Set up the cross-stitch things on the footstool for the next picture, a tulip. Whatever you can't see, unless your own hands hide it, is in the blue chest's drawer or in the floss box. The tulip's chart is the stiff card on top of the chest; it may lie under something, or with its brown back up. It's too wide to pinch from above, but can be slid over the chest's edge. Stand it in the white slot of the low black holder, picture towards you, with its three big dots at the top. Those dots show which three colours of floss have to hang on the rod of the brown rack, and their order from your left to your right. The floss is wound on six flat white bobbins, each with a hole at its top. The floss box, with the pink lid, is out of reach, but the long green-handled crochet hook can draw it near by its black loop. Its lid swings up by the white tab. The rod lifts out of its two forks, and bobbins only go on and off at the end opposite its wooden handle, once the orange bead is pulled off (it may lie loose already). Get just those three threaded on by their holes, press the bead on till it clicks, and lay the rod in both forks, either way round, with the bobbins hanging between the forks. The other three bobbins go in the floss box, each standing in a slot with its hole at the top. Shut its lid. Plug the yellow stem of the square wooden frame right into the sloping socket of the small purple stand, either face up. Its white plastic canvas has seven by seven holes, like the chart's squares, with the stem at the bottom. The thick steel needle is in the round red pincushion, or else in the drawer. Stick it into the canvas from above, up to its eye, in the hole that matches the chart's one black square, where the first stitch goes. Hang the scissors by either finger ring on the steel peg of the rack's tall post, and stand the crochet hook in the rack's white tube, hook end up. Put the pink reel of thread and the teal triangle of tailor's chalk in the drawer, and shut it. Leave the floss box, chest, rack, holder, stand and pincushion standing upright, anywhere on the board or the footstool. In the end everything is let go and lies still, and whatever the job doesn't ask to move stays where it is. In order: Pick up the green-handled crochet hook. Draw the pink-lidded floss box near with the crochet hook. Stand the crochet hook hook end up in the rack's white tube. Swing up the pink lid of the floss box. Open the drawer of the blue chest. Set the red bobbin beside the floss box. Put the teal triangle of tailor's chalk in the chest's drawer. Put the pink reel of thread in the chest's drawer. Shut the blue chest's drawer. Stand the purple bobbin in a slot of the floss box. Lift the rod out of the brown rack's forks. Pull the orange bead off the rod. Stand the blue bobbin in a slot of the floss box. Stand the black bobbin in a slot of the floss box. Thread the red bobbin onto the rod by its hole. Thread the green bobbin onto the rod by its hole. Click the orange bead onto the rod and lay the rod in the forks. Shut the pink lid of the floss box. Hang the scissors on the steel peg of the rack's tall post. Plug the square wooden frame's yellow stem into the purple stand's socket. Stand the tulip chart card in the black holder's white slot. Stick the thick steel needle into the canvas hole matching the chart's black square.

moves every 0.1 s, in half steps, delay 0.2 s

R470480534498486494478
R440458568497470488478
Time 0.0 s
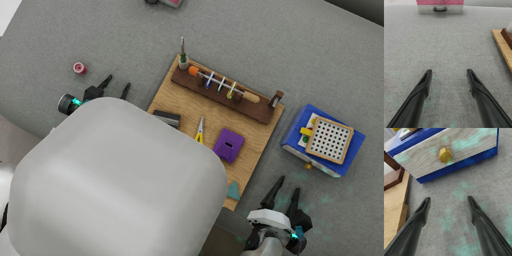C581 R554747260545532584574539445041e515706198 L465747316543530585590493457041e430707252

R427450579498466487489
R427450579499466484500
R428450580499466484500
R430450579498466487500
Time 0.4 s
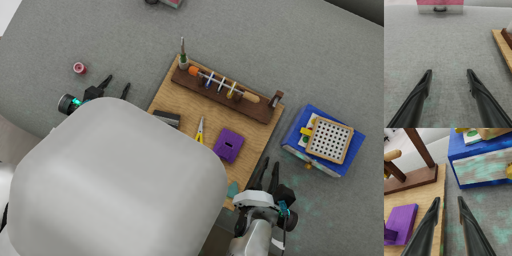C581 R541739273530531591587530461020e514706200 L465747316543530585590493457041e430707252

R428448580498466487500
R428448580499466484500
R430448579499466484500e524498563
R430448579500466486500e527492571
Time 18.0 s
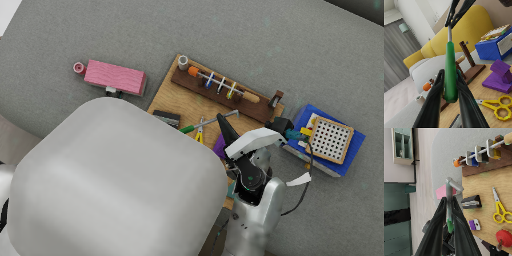C581 R516710289464549579549582471005e520707215 L494721282589475538546549426018e424705256

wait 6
R485480529513490477495 L476504489
R472460556525478455495 L451510480
R466456565531476449495 L446470490478490507500
R466460565531476449495 L453422502460482512500
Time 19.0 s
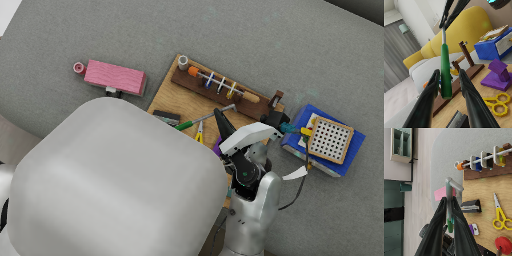C581 R514707293465549580560577479005e521706218 L491722281589475537545549425024e421703256

R466468565529476450495 L462424522449480514500
R467474567531478449495 L469446544443480516500e454464492
R466484565531476449495 L480474561445480515500e483486504
R466490565529476450495e516460557 L489494574446476516500
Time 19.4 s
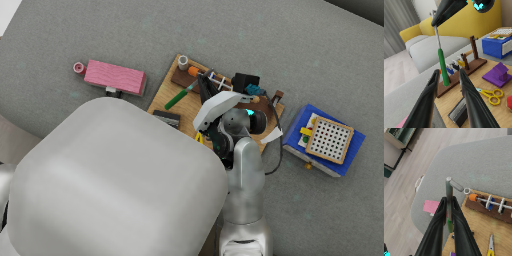C581 R506700308469542585589545510005e525700232 L482709285584501555553525419024e409696254

R467496567528478448495e510454558 L501522585454480514500
R469502566530476447495 L508544593461482509500
R479498538517486472495 L507528558480490506500
R494496509504498492495 L504500517
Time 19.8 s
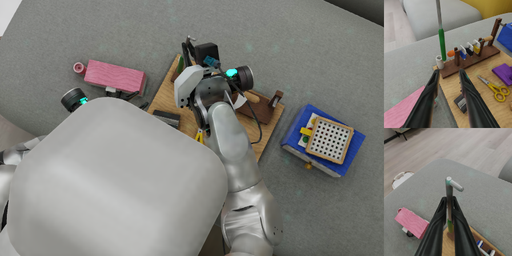C581 R499700323468534588594504533005e526693242 L481714303573533560564501423024e410697258

hold
hold
hold
hold
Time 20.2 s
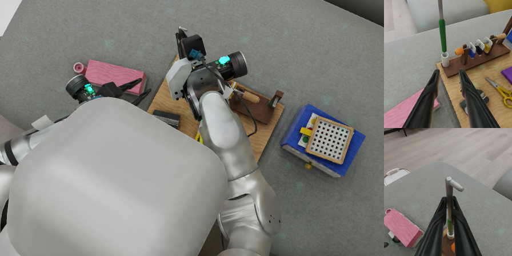C581 R498699324468534589594500534005e525691245 L481715305572534560564500423024e412698261

R500508500
R501516502498502501495
R500524500
R500524500
R499530498
R499534498e504498502
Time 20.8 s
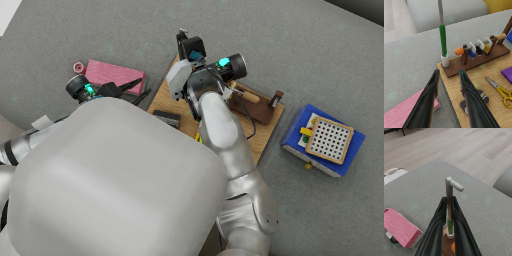C581 R498703324469534589595500532005e524692245 L481715305572534561564500423024e412698261

R499538498e502496503
R503540501
R500524500500500500514
R499508498500500500513
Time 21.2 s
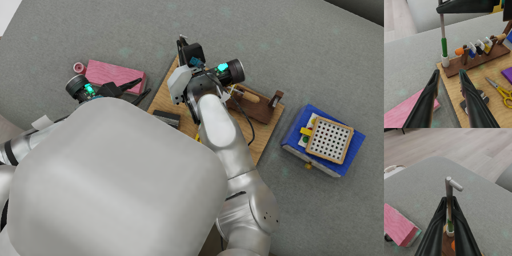C581 R498710324469534589595500533005e524692245 L481715305572534561564500423024e412698261

R500502500500500500509
hold
hold
hold
